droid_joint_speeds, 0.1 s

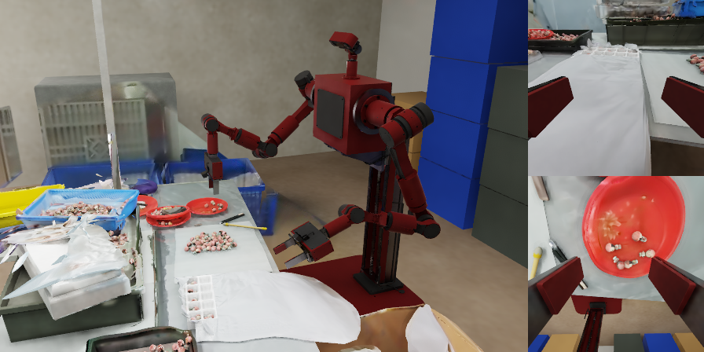R joints 147 -106 -80 -63 -20 118 -1, 538 -202 110, 1 -1 -100, -1 -100 1, 71. L joints -63 -90 104 -131 25 38 -18, 467 432 95, 93 1 -37, 0 -100 -2, 92. Camera 989 1676 868, -32 -88 -34, -94 34 0

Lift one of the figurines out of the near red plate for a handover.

[-0.11, 0.03, -0.02, -0.06, 0.02, -0.07, -0.02, 0.24, 0.00, 0.00, 0.00, 0.00, 0.00, 0.00, 0.00, 0.00]
